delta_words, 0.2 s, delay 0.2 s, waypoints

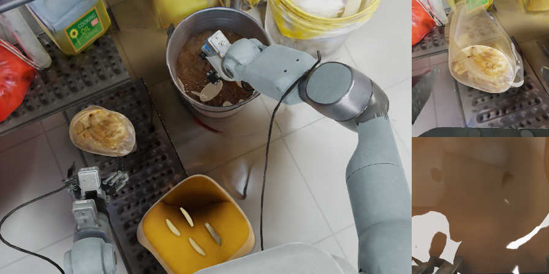R 19 1372 553, -24 94 26, 74 0 68, 9. L -260 1192 264, -12 55 83, 99 1 14, 101. Camera 1437, 0 97 26, 100 0 0

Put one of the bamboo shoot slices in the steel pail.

R left 1 down 13 away 2 tipaway 0 close 9
